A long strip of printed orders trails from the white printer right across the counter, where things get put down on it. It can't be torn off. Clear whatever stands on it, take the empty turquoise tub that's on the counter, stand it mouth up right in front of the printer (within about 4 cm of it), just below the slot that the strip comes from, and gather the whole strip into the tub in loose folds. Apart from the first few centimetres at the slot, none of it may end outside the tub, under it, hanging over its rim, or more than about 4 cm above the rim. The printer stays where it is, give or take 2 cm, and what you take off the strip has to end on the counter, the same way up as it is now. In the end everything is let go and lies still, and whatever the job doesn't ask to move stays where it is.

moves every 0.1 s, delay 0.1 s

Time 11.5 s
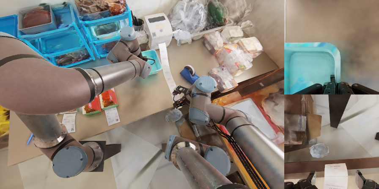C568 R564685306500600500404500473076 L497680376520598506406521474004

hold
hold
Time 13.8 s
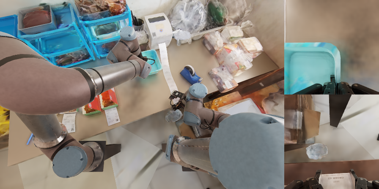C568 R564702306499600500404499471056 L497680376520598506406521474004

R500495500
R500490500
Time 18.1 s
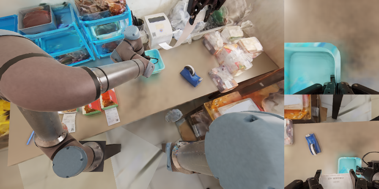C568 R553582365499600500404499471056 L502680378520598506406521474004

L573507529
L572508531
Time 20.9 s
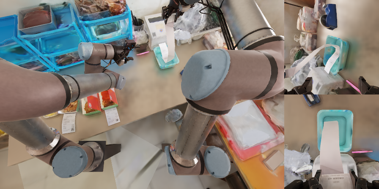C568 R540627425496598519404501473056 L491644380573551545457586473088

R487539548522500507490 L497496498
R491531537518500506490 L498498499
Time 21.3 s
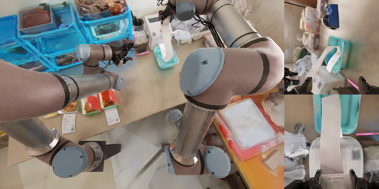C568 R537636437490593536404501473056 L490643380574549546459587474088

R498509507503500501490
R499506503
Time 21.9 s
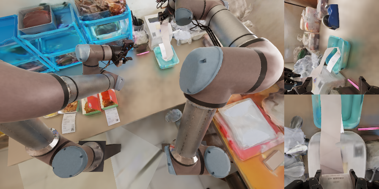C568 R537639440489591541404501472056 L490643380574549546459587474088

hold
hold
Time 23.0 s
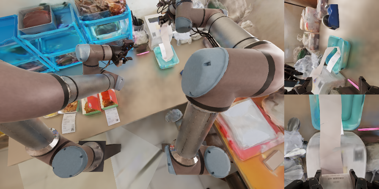C568 R537642436487587547404500473056 L490643380574549546458587474088

R509527449510500503490
R510531446502500501490
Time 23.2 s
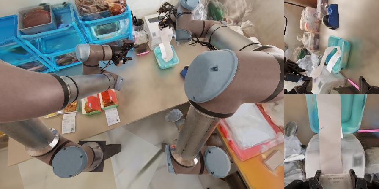C568 R538644431485583553404500473056 L490643380574549546459587474088

R511537447488500496490
R511541449476500492490
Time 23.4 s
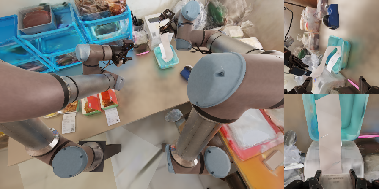C568 R539648425484582555404500473056 L490643380574549546459587474088

R511544451462500488490
R511546451453499485490
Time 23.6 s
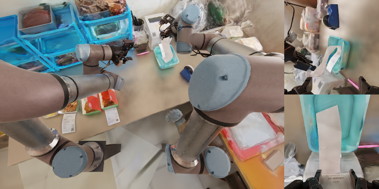C568 R540654419486587547404500473056 L490643380574549546459587474088

R510543452449499485490
R510542451448499484490
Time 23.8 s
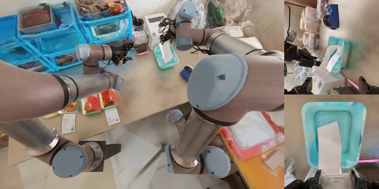C568 R542659413491595530404500473056 L490643380574549546459587474088

R508532458457499487490
R507524465465499489490
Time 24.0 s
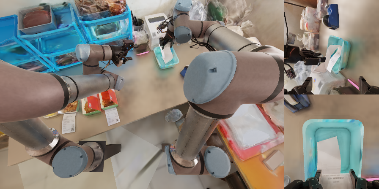C568 R543665407497600509404500473056 L490643380574549546459587474088

R504515477477499493490
R502509486486500496490
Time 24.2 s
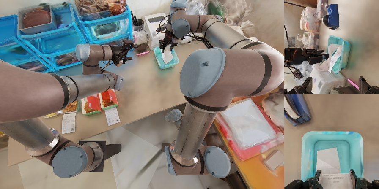C568 R544668403502600493404500473056 L490643380574549546459587474088

R501504493493500498490
R500502497497500499490
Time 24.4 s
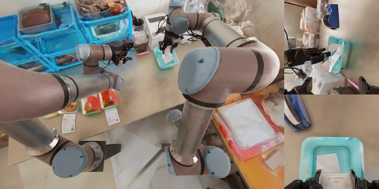C568 R544670401504599485404500473056 L490643380574549546459587474088

hold
hold
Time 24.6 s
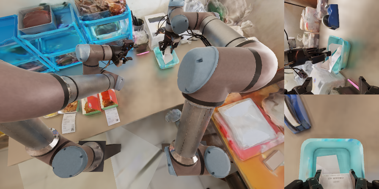C568 R544670400504599484404500473056 L490643380574549546459587474088

hold
hold
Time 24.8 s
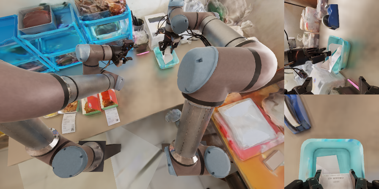C568 R544670400504599484404500473056 L490643380574549546458587474088

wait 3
R502501496498500499490
R504503491496500498490
R507508481491500497490
R511512473487500496490
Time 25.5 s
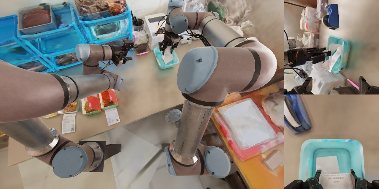C568 R544670399505598482404500472056 L490643380574549546458587474088

R513514467484500495490
R515516463482500495490
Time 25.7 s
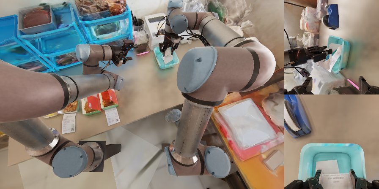C568 R545672396507597478404500472056 L490643380574549546458587474088

R514514466484500495490
R513512471486500496490
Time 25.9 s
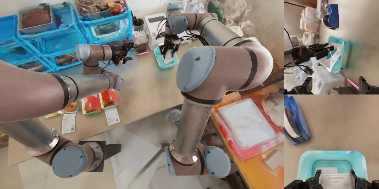C568 R547673392509595471404500472056 L490643380574549546458587474088

R510508480490500497522
R507505487493500498522
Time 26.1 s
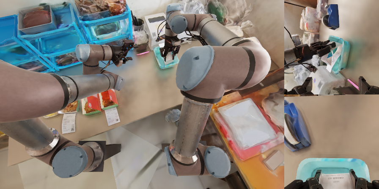C568 R548675388510593465404500472056 L490643380574549546458587474088

R505502493496500499522
R503501496498500499522
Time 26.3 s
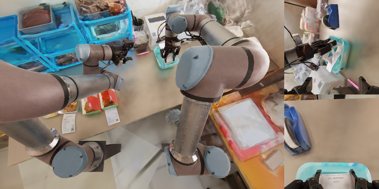C568 R549676386511592462404500472057 L490643380574549546458587474088

R501494501499500500519
R500488504
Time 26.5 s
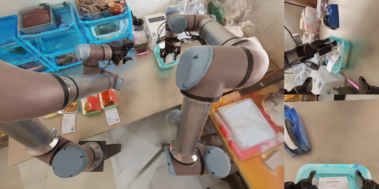C568 R549676386512591461404500472076 L490643380574549546458587474088

R499470513501500500500
R499454520503500501500
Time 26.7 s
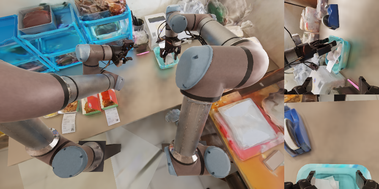C568 R549675386512591461404500472078 L490643380574549546458587474088

R507437527511500503500
R515424533518500506500
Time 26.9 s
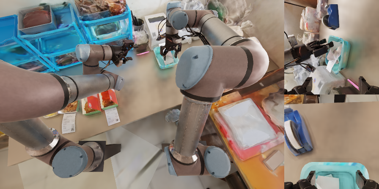C568 R549670389512592462404500472078 L490643380574549546458587474088

R526413537527500508500
R534407540534500510500
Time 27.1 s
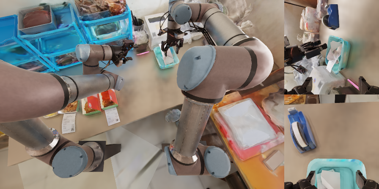C568 R551662392510594467404500472078 L490643380574549546458587474088

R533419534531500509500
R529433527527500508500
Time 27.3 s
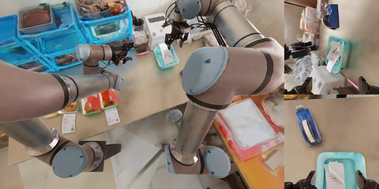C568 R554651397506598480404500472078 L490643380574549546458587474088

R520454518519500506500
R513471510512500504500
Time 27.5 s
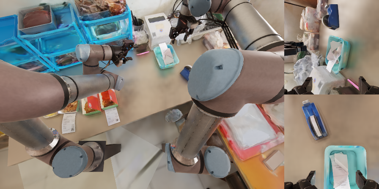C568 R558643401503600492404500472078 L490643380574549546458587474088

R507484505506500502500
R504492502503500501500
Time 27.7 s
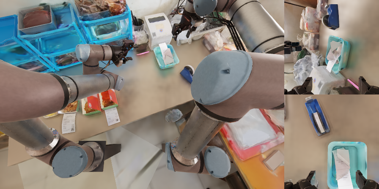C568 R560639402501600498404500472078 L490643380574549546458587474088

R502496501
R501497500
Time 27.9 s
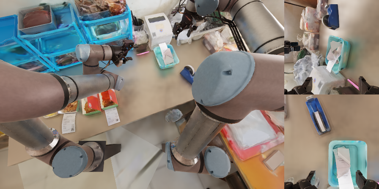C568 R560638403501600499404500472078 L490643380574549546458587474088

R500498500
hold
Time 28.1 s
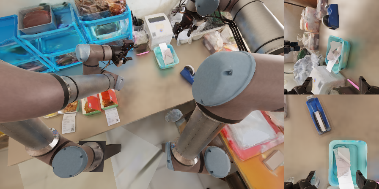C568 R561637403500600500404500472078 L490643380574549546458587474088

hold
hold
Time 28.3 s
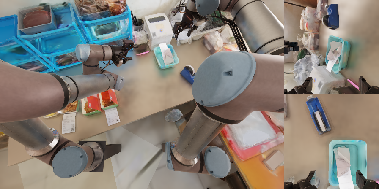C568 R561637403500600500404500472078 L490643380574549546458587474088

hold
hold
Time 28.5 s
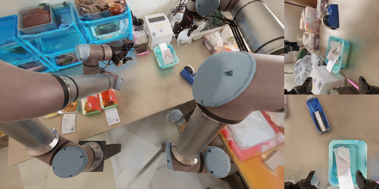C568 R561637403500600500404500472078 L490643380574549546458587474088

hold
hold
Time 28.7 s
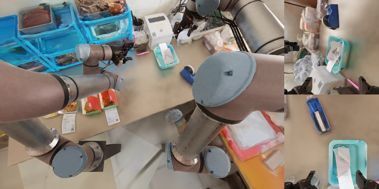C568 R561637403500600500404500472078 L490643380574549546458587474088

hold
hold
